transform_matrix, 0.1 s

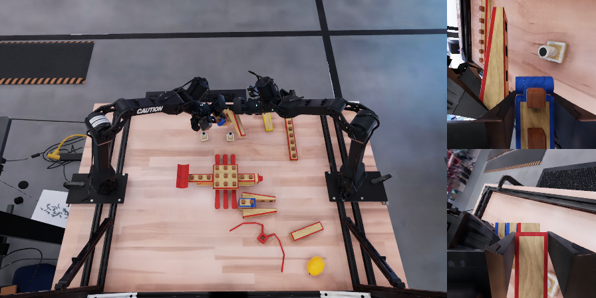R 294 -31 125, 27 80 -54, 40 -60 -69, 31. L 260 22 104, 7 -71 -70, -18 68 -71, 31. Camera -301 15 1024, 42 0 -91, -1 -100 0
right matrix: 0.873 0.405 0.271 0.294 0.032 -0.604 0.796 -0.031 0.486 -0.687 -0.540 0.125; gripper: 0.031
left matrix: -0.980 -0.185 0.070 0.260 -0.179 0.681 -0.710 0.022 0.084 -0.709 -0.700 0.104; gripper: 0.031

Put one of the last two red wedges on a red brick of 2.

right matrix: 0.873 0.405 0.271 0.292 0.030 -0.601 0.799 -0.028 0.486 -0.689 -0.537 0.123; gripper: 0.000
left matrix: -0.980 -0.184 0.071 0.260 -0.179 0.680 -0.711 0.022 0.082 -0.710 -0.699 0.104; gripper: 0.000
